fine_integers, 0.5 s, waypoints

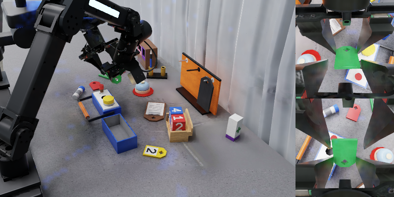R 376 32 132, -9 47 -88, 94 33 9, 43. L 369 60 152, 25 -48 -84, -94 -32 -10, 59. Camera 23 -833 611, 41 74 -53, 87 -49 0
37634,3174,13243,-15634,-22592,-4935,4330,36878,5984,15225,22506,-16684,7310,5862

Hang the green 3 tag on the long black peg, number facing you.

37643,3170,13246,-15640,-22584,-4946,3302,36625,5892,14794,22466,-16756,7010,3424
